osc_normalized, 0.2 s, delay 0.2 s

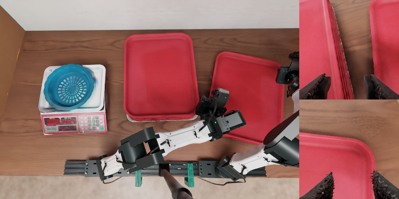R 419 -531 158, 70 -23 -67, -17 -97 16, 37. L 289 -180 158, 84 -5 -54, -20 -96 -22, 35. Camera 32 45 916, 31 2 -95, 1 -100 -2

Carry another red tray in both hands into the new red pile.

[0.061, 0.174, -0.001, -0.002, -0.003, 0.032, 0.17, 0.021, 0.160, -0.003, 0.003, -0.002, 0.030, 0.18]
